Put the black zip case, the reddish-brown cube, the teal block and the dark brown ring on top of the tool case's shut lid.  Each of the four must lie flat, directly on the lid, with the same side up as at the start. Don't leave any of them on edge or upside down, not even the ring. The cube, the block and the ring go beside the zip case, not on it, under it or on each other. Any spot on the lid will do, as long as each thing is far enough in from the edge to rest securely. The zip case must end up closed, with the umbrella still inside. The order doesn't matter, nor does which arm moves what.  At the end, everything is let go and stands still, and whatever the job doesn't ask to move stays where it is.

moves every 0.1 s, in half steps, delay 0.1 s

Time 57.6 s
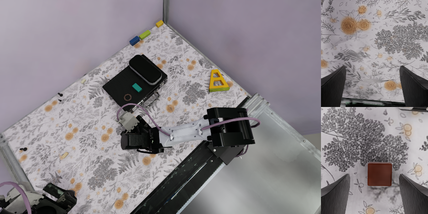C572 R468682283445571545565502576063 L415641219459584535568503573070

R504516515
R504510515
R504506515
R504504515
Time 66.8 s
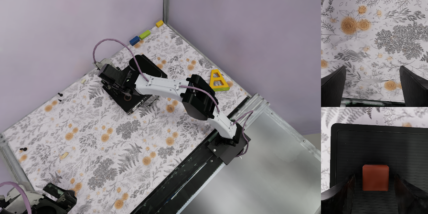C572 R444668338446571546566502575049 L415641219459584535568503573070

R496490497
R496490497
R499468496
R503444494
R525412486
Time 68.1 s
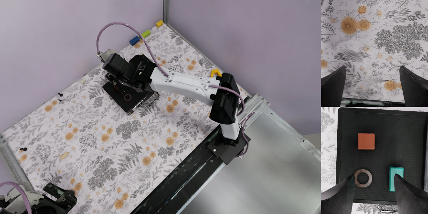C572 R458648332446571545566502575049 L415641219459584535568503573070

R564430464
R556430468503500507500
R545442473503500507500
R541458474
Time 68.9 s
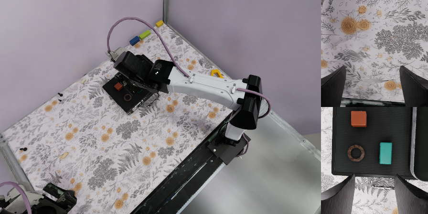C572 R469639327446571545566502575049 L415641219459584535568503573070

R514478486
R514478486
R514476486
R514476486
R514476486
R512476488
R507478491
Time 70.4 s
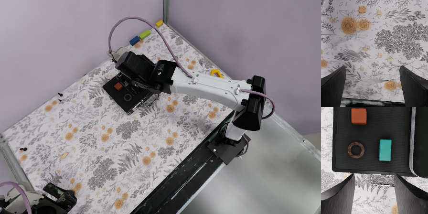C572 R470638326446571545566503575049 L415641219459584535568503573070

R502496498
hold
R502504502
R502504502
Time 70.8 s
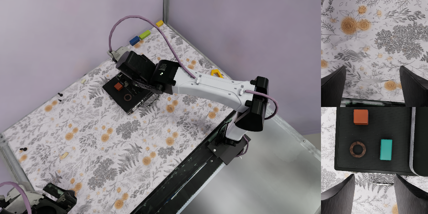C572 R470636325445570545565503576049 L415641219459584535568503573070

R502504502
R502504502
R502504502
R502504502
R502504502
R502504502
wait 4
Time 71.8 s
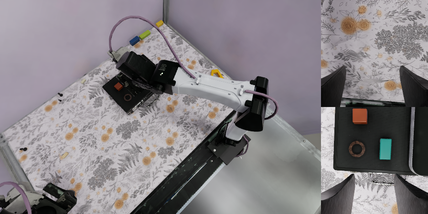C572 R471636326445570546566502575049 L415641219459584535568503573070

hold
hold
hold
hold
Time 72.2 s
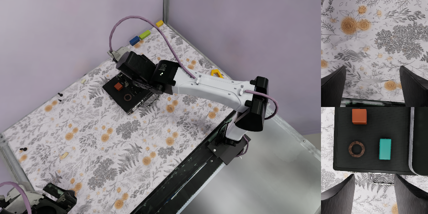C572 R471636326445570546566502575049 L415641219459584535568503573070

done
